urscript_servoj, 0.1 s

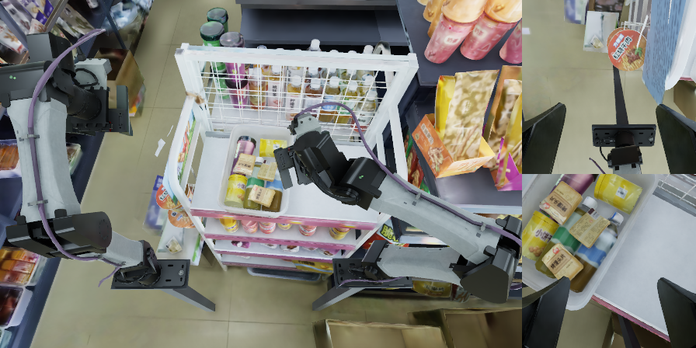R joints 53 64 57 -34 25 18, 232 -100 232, 74 30 -60, 39 -92 2, 86. L joints 11 85 110 -87 5 10, 274 352 331, 48 0 -88, -2 -100 -1, 87. Camera -158 -13 898, 48 1 -88, 0 -100 -2
servoj([0.9274, 1.1145, 0.9980, -0.5986, 0.4285, 0.3172]) # right
rq_move(3) # right
servoj([0.1834, 1.4808, 1.9197, -1.5157, 0.0936, 0.1809]) # left
rq_move(0) # left

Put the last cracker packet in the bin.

servoj([0.8668, 0.9376, 0.8850, -0.4919, 0.2927, 0.1755]) # right
rq_move(0) # right
